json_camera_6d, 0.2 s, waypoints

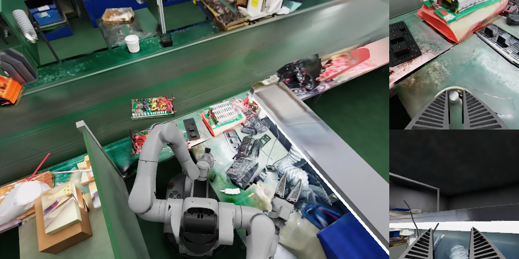R 472 237 1042, 44 -87 22, 89 39 -25, 59. L 93 170 1449, 17 -13 98, 97 21 -14, 21. Camera 1346, 1 -56 -83
{"right": {"position": [0.472, 0.237, 1.042], "rotation": [-0.131, -0.309, -0.942, 0.887, 0.389, -0.251], "gripper": 0.059}, "left": {"position": [0.093, 0.170, 1.449], "rotation": [0.192, -0.968, -0.164, 0.967, 0.215, -0.137], "gripper": 0.021}}

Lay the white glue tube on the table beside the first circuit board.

{"right": {"position": [0.473, 0.237, 1.041], "rotation": [-0.129, -0.310, -0.942, 0.887, 0.388, -0.250], "gripper": 0.060}, "left": {"position": [0.102, 0.177, 1.410], "rotation": [0.310, -0.941, -0.138, 0.921, 0.333, -0.200], "gripper": 0.023}}
